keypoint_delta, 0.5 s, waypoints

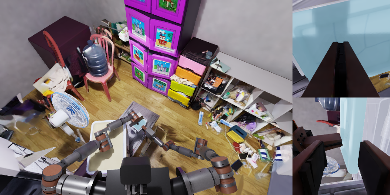R -32 1448 596, -69 15 71, 11 99 -11, 31. L -89 1445 644, 14 98 10, 83 -18 54, 0. Camera 1548, 0 84 54, 100 0 0

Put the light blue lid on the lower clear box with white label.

R505502505497494498498503497 L496501500499502497499501496
